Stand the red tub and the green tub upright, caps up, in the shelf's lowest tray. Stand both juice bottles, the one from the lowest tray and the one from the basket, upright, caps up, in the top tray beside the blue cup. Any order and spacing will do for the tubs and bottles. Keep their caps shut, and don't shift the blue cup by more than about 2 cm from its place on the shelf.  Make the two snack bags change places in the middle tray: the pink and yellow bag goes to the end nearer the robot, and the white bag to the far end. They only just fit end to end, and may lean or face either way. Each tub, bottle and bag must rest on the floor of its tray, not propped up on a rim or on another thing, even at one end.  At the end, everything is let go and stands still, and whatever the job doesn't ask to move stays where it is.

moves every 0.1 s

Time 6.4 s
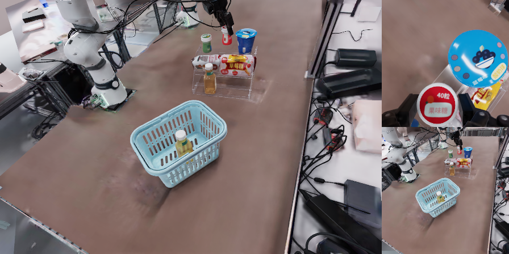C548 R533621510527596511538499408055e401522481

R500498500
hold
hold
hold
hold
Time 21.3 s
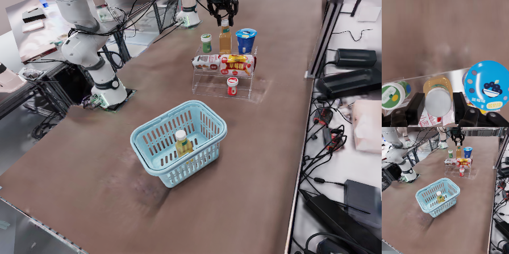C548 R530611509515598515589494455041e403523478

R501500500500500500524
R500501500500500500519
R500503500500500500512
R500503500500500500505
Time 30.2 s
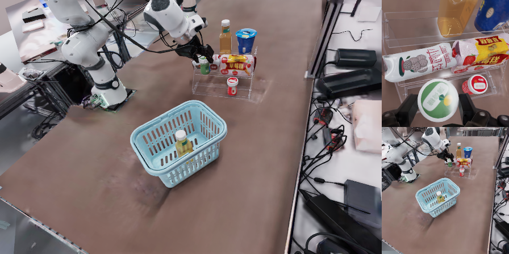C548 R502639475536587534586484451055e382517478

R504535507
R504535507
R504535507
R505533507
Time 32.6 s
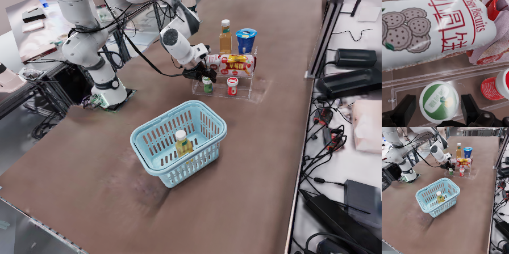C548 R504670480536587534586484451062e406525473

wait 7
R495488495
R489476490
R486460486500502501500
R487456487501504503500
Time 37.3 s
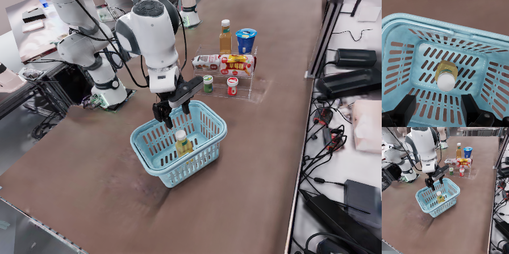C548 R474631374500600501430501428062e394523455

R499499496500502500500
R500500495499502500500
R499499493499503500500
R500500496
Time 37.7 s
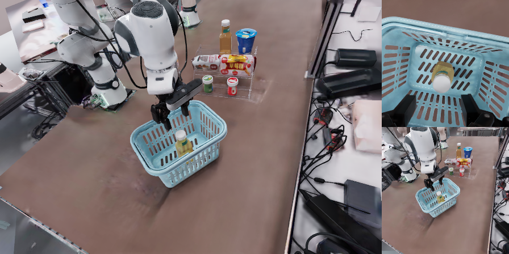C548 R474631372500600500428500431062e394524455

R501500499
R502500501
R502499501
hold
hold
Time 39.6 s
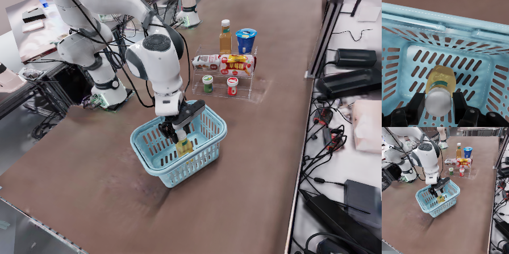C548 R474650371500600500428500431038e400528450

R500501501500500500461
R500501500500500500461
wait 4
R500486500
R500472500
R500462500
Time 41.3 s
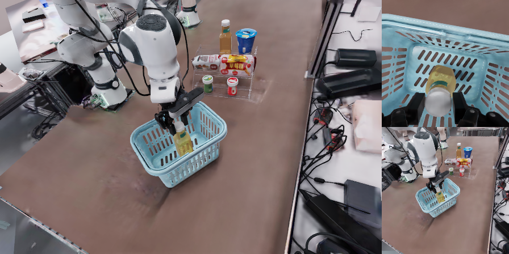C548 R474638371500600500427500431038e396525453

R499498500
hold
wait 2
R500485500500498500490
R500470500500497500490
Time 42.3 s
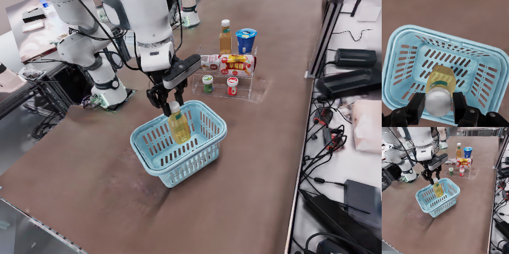C548 R474611371500600500435500424038e391522458

R502450508501494501490
R504455517501493500490
R507473528500494500490
R508487532500495500490
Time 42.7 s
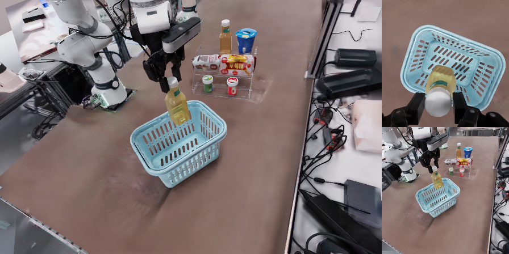C548 R476595379500600501442500419038e388520461

R508501534500496500490
R509502534500496500490
R508501534499496500490
R508501534499496500490
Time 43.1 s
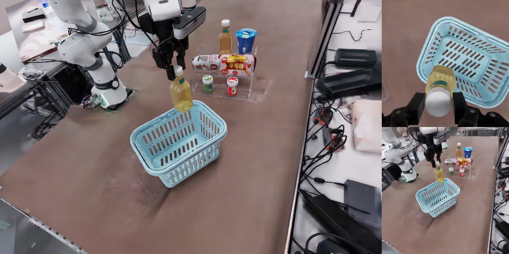C548 R479595394499600501447500415038e384518467

R509502534499496499490
R509502534500496499490
R509501534500496500490
R509501535500496500490
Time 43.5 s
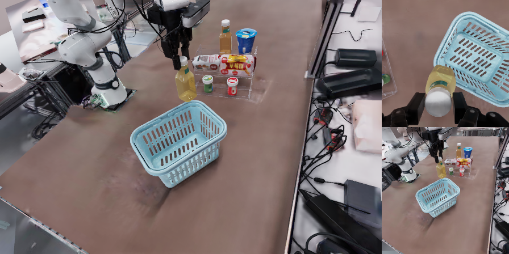C548 R482595407499600500452500412038e381517471

R508501534500496499490
R507501535500496499490
R509501535500496499490
R510502535500496500490
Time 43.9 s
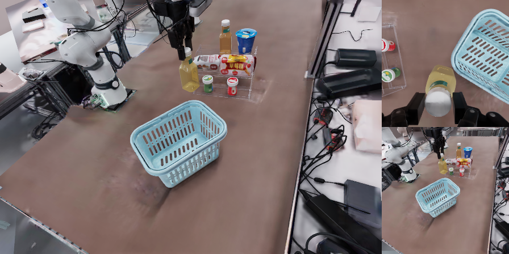C548 R486595421499600500458500409038e378516475

R510502535500497500490
R509501534500497499490
R509501534500496499490
R509501535500496499490
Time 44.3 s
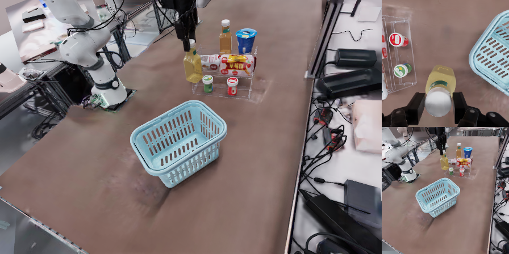C548 R490596437499600500464500407038e377516478

R509502535500496500490
R509501535500496500490
R509500534500496499490
R509501534500496499490
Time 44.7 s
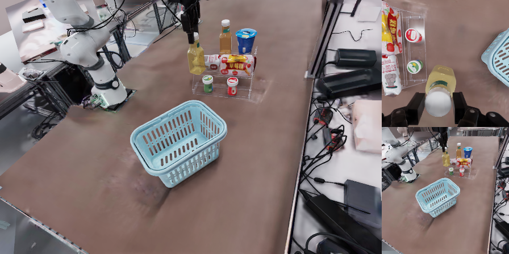C548 R493596452499600500470500405038e377516480

R509501535500496500490
R509501535500496500490
R510501535501496500490
R510501534501497500490
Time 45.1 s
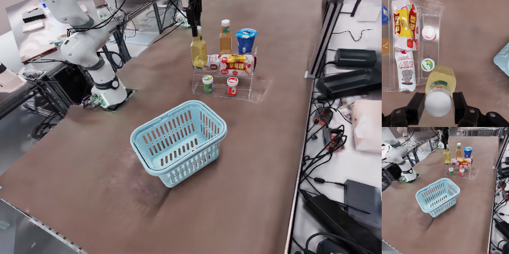C548 R496596466499600500476500403038e377516481

R510501535501497500490
R510501535500496500490
R509500535500496500490
R510500535500496500490
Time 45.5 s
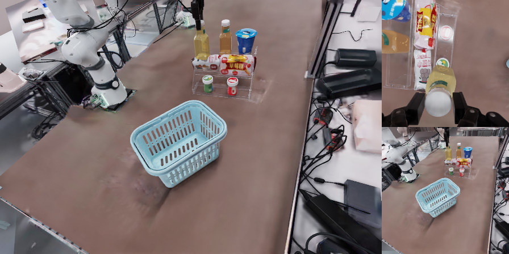C548 R500596481500600500482500402038e380516482

R510500534500496500490
R510500534500496500490
R509501534500496500490
R509501535500496500490
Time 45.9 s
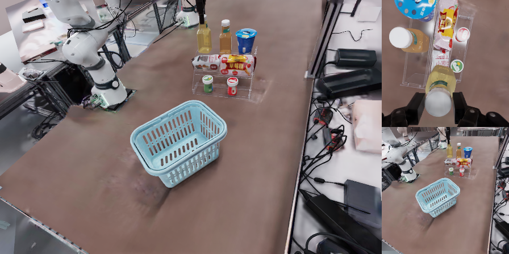C548 R503596495500600500488500401038e384517483

R510501534500496500490
R510500534500496500490
R510500534500496500490
R510500535500496500490
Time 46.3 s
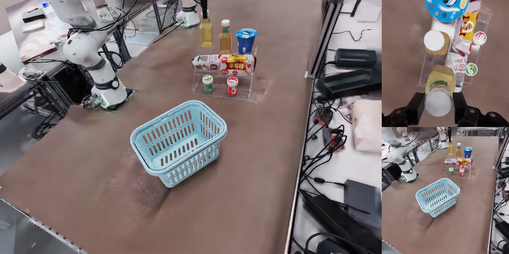C548 R507597510500600500494500400038e389518483

R508511526
R505520515
R503520505
R503515503
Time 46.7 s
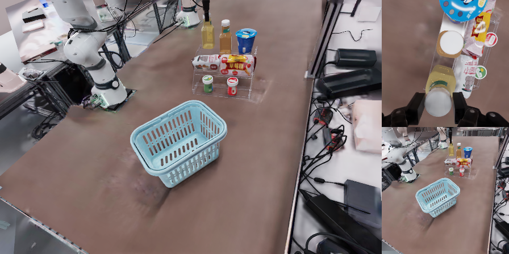C548 R508603515499600500495500400038e393519484

R501511502
R501514501
R502513501
R502509501
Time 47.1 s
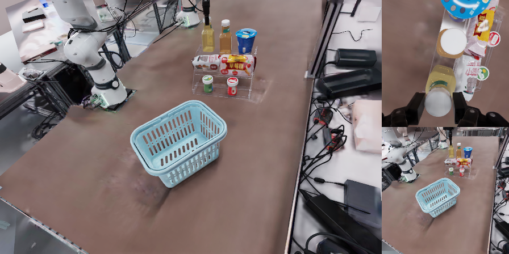C548 R508608516499600500495500400038e394519484

R502507501
R502507501
R502508501
R501508501
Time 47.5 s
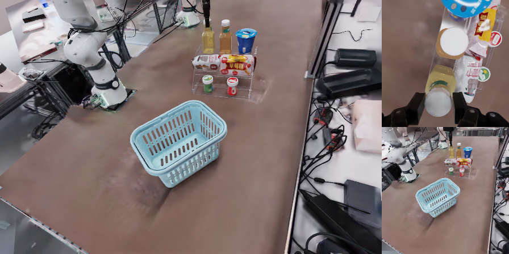C548 R508610516499600500495500400038e394519484

R501505501500499500524
R501502501500499500524
R502500501500499499524
R501501501500500500520
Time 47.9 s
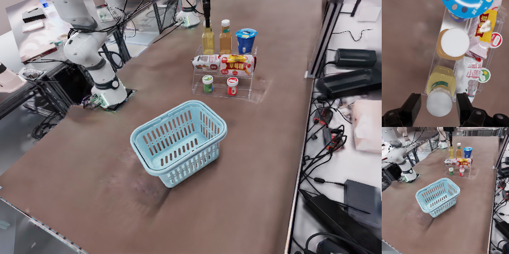C548 R509611516500600500496500400050e394520484

R500503500500500500513
R500503500501500500506
hold
hold
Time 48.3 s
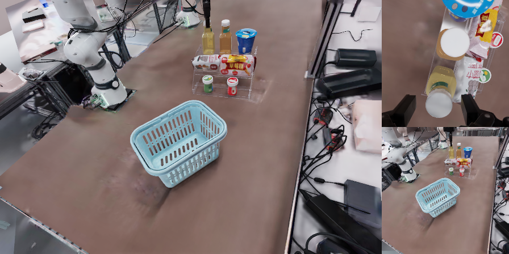C548 R509611516500600500496500400063e394519484

hold
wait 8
R500485500
R500471500
R494468493503503497500
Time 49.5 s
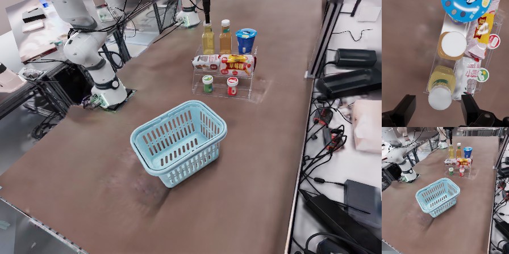C548 R509604516501600501496501400063e391519484

R490478486506505493500
R485496477509507489500
R483503477511508487500
R483506476513508487500
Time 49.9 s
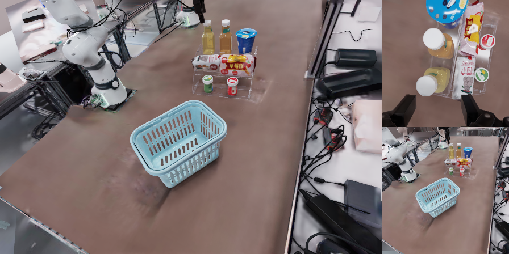C548 R504601507517598513486516402063e373516486

R484505475513508487500
R485508478513507488500
R485512480513507489500
R489523486510505492500
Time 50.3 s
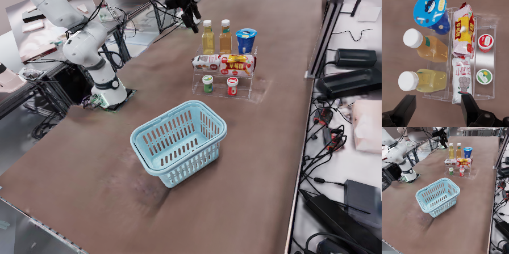C548 R498604498533591526480534408063e358516487

R493530490507503494500
R497535497506502496500
R497535495506502496500
R497533494505502496500
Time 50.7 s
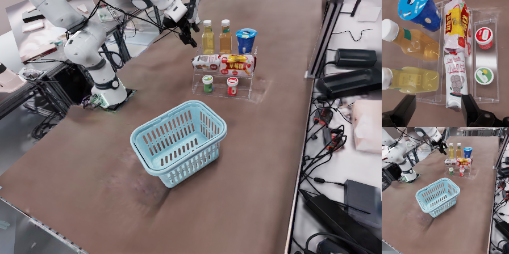C548 R495619494541585533478544413063e358516484

R497530496504502496500
R498526498504501497500
R499521498504501497500
R501516498503501498500
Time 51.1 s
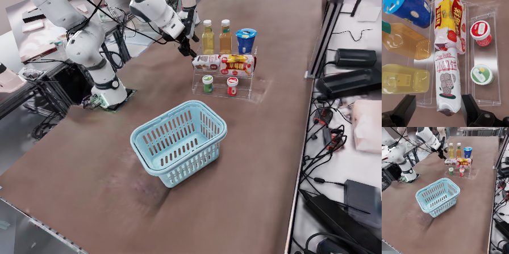C548 R494629492546581536478549416063e362515481

R500513499502500498500
R500510501
R501505500
R501504501501500499500
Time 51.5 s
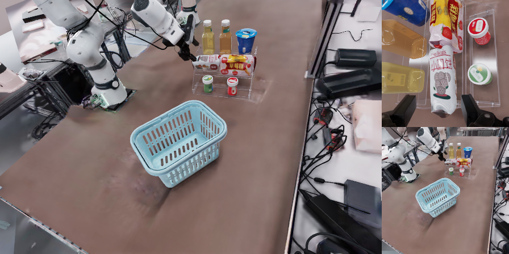C548 R493633491547580537479551416063e365515480

R501504501
R500508500502501499500
R500508500
R501507501
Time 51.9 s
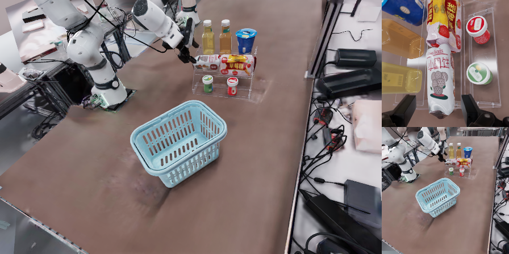C548 R493636491548579538478552418063e367515480

R501504501
R501502501
R502500501
R502499502
R502499502
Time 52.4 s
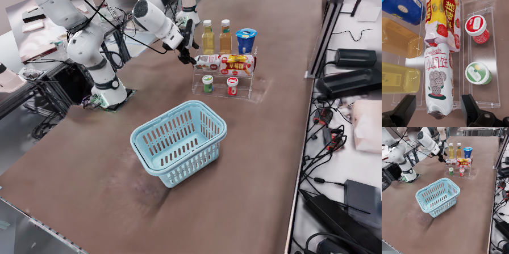C548 R493637490548579538478552418063e368515480

R501499502
hold
hold
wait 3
R507510505
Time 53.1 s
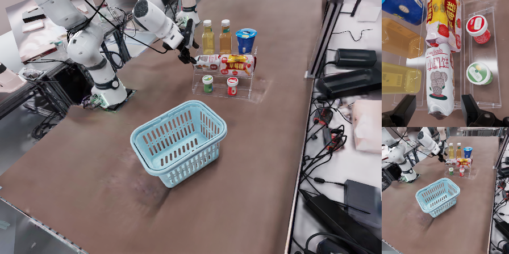C548 R493637491548579538478553418063e369515480

R513521510
R518528512
R517525510
R514517508
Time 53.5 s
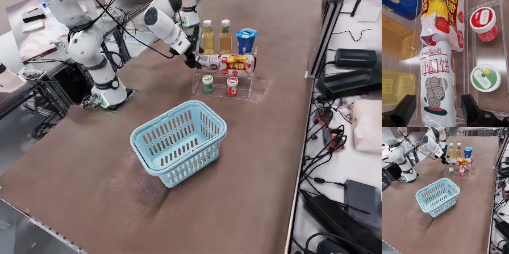C548 R499647495548579538478553418063e383517481

R511517507
R507514504
R505510502
R502504499500500499460
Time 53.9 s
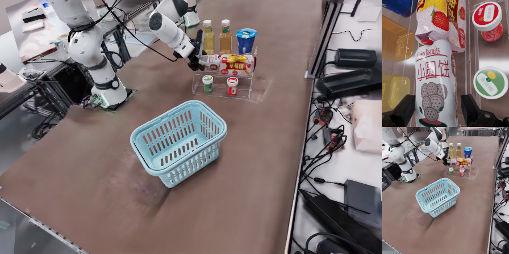C548 R502652497548579538479553418062e389518481

R500502499500500499460
R500501498500500500460
R499501499500500500460
R499502499500500501460
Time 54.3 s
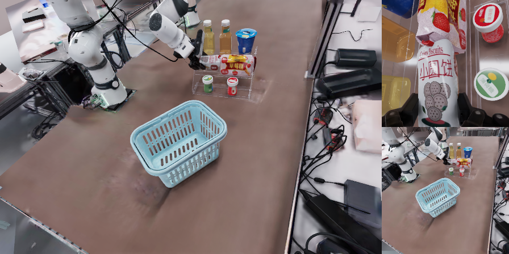C548 R502651497549578539479553418048e390518481

R499502499500500500460
R499502499500500500460
R499502499
R499502499
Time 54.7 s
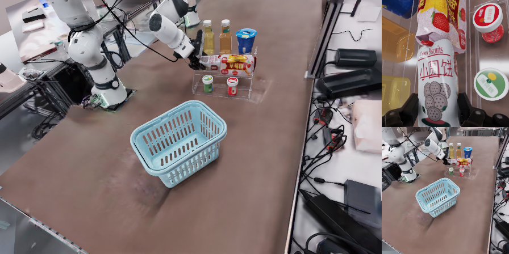C548 R502651497549578539479554418049e389518481

R499502499
R499501499
R498488499
R498475499
R499461500
R500456503
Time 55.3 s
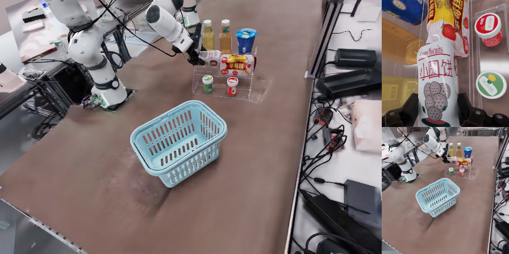C548 R502642496549579538479553418049e382516481

R499475502
R499491502
R501499502
R503496502
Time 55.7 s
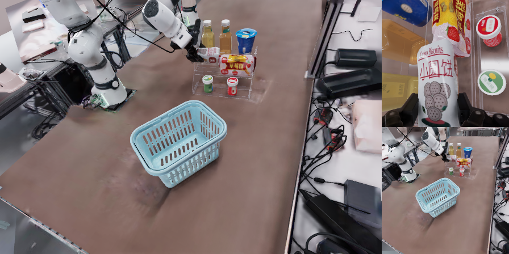C548 R501639496548579538478553418049e378516480

R504493502
R502494502
R501496502
R500498501
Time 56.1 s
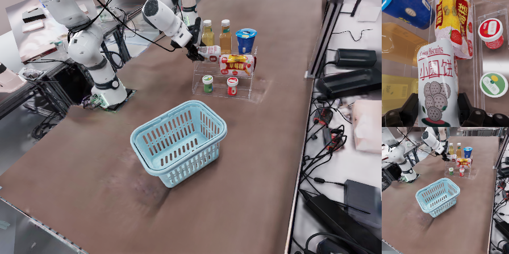C548 R502638497549579538479553418049e377516480

hold
hold
R496499488
R492498476
R488498465
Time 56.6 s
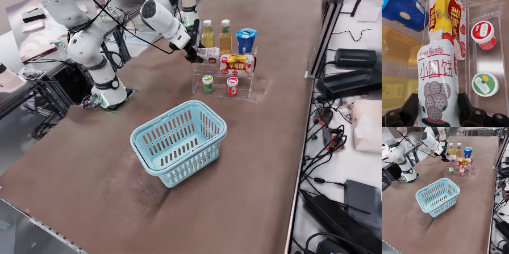C548 R500638490549578538479553418049e376516480

R487498466
R492499467
R496499466
R511499469
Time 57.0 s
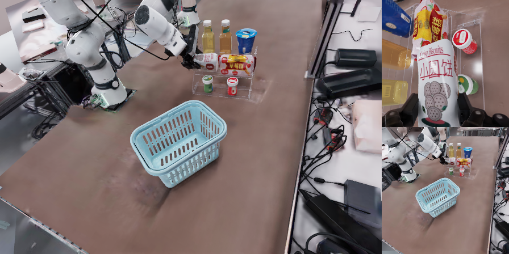C548 R497637476549578538479553418049e374516477

R523500474499501501490
R532502479
R532502479
R530500478
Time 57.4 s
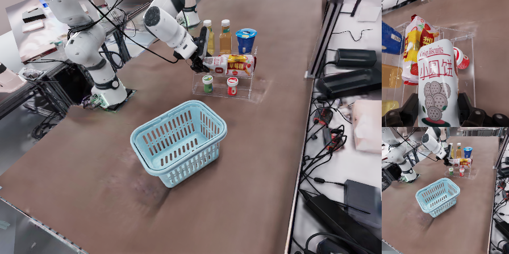C548 R507637469549579537477552418048e383517476

R531500478500501500490
R531501480
R531502480
R531501478500501501490
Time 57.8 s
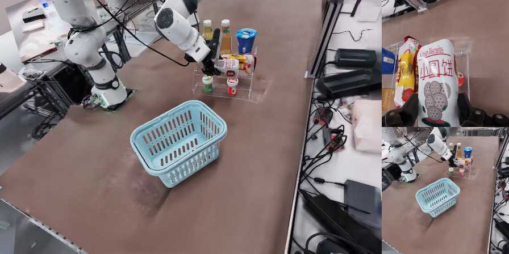C548 R521637459550579536477552418048e395520473

R531500477
R530501479499501500490
R530501480
R531501479
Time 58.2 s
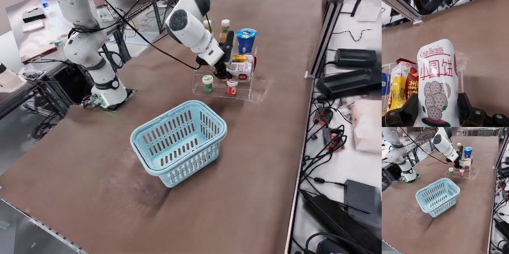C548 R533637450550579535476552418048e405525470

R531501479500501501490
R531503478
R530507480
R528515482500501500490
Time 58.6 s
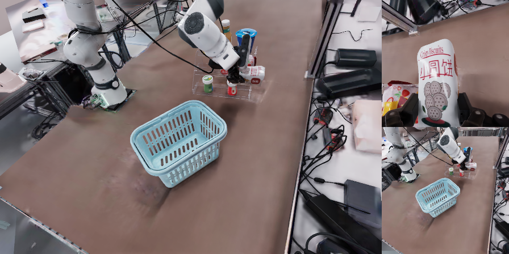C548 R545639442551579534475552418048e415531467

R525523484
R517531490
R514533493
R510535496
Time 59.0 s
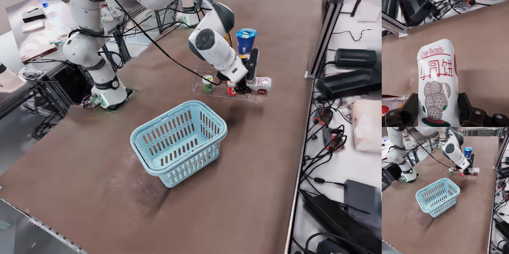C548 R551651438550579534474552418048e424540463

R508535497
R508532498
R506520497
R505515497
